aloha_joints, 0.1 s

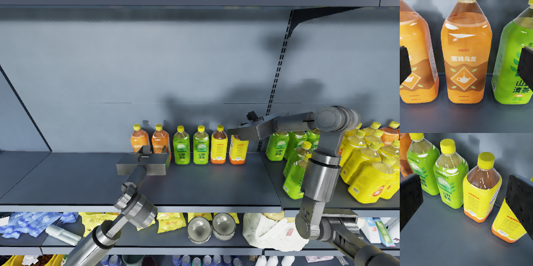R joints 152 -94 -85 -98 25 107 -17, 626 -160 291, 70 47 -53, 55 -83 -1, 65. L joints -105 -97 145 -112 49 76 -47, 646 185 179, 97 -2 -26, -2 -100 1, 86. Torso joints 407. Base. Head 0 34. Camera 57 0 653, 83 -2 -56, -2 -100 0
[-1.837, -1.690, 2.537, -1.962, 0.856, 1.335, -0.812, 0.92, 2.649, -1.639, -1.477, -1.706, 0.430, 1.866, -0.292, 0.69, 0.407, 0.000, 0.000, 0.000, 0.000, 0.593]

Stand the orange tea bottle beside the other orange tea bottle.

done
